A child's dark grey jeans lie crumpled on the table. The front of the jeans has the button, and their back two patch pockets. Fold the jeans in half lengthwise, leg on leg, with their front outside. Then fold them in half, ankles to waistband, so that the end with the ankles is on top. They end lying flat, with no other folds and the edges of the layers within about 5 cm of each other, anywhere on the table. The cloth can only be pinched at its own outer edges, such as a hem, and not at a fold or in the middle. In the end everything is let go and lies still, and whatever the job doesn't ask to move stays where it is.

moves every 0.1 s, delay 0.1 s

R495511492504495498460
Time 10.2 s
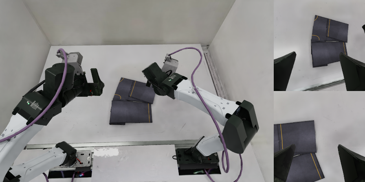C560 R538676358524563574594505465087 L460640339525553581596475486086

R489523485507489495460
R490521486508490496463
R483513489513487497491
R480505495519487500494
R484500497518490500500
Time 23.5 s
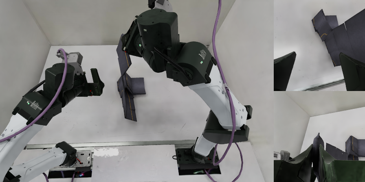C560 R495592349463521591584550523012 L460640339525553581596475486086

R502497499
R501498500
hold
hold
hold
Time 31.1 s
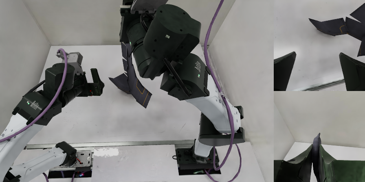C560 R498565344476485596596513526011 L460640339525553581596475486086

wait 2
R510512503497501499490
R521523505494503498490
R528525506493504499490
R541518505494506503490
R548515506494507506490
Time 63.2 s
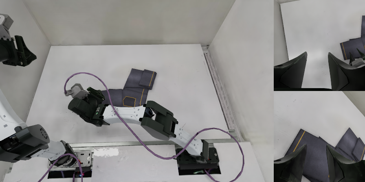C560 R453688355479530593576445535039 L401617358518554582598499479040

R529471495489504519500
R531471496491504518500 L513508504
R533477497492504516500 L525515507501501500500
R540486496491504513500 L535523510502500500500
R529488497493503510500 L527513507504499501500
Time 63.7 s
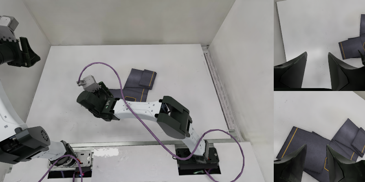C560 R465682355480536591586462533039 L406622359521556581597497478040

R531488498494503510500 L522506509507497502500
R535489498495502509500 L521505512508496502500
R546494498494503507500 L528515514506497501500
R534489499496502508500 L523511512505498501500
R533486501497502510500 L520509513506496501500
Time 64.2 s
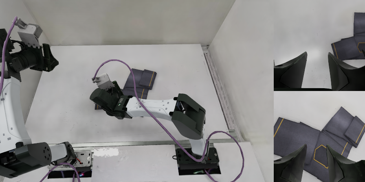C560 R479682354484541590589467531039 L420630361524555580596497474040

R535489499497502509500 L519509513507495501500
R544494498496502508500 L527514513506496501500
R531491498498501508500 L523509511506497501500
R532489501498502509500 L521507513507496500500
R533491500498502510500 L521509514508495500500
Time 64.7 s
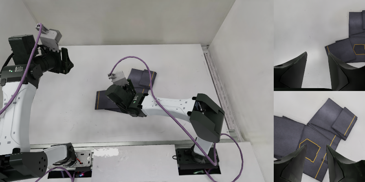C560 R495681355488544589592471527039 L431637364525555580596498472040

R541495499497502509500 L528514514507496500500
R532494499498502509500 L523509511507497500500
R531492501499502509500 L521507513508495499500
R531494500499501509500 L521508514508495499500
R540498498498501508500 L527513515508495499500
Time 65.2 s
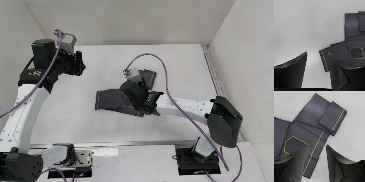C560 R509680356490546588594475523039 L442643367525553581596499472040

R531496499498501508500 L524509512507497499500
R531493500499501508500 L522510514507496499500
R531496499499500507500 L522513517506495499500
R540502497497500506500 L529520518505495499500
R532500498498499505500 L524518514504496498500
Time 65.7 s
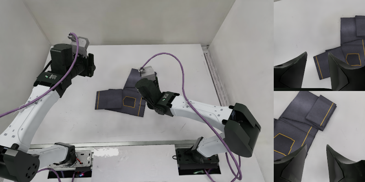C560 R524680356493548587596480519039 L453649370525550583596500471040

R531498499498499505500 L523517514505496498500
R531501497498498504500 L522514515506495498500
R539506496497498504500 L529516517507496498500
R532505496497499503500 L526516513505497498500
R531503496497498503500 L525517513505496498500
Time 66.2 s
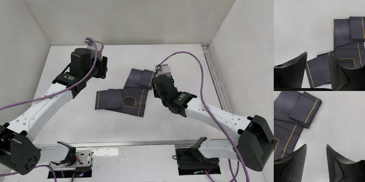C560 R537679358495549587598485514039 L464655373526549583595501470040

R530504495497497503500 L524515514506496497500
R538508494496497503500 L530516516507496497500
R532508494497498502500 L525515512505497498500
R528507494497496503500 L524516512505496498500
R528508494496495503500 L524514512506496497500
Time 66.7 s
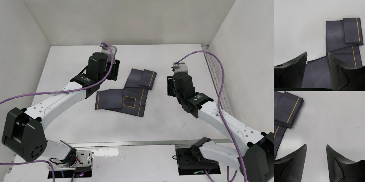C560 R555678359499550586599489507039 L477664376527548583595501468040

R535509494495496503500 L530516514506496497500
R528507494497497502500 L526513511505497497500
R524507494497495503500 L526512512505497497500
R524509494497494503500 L527507515507496496500
R533509495496495504500 L533506517509497495500
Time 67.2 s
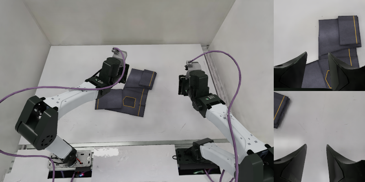C560 R569678359501553585600492504039 L487674379527549583595503467040

R526508495497496503500 L529501515508497495500
R521507495498493504500 L529500515508497495500
R520505496498493504500 L529497517508496494500
R529504498498494505500 L536499520509497494500
R523504499499495504500 L530500514507497495500
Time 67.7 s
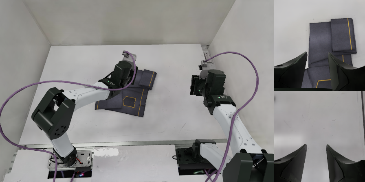C560 R585680358503557582600495500039 L498681382528547584594503467040

R505501501500492503500 L530504513507497495500
R490495503503490502500 L530503514507497495500
R486492504504491502500 L537504518508497494500
R489492504504493501500 L540509517507497495500
R490492503504494501500 L539510515506497495500
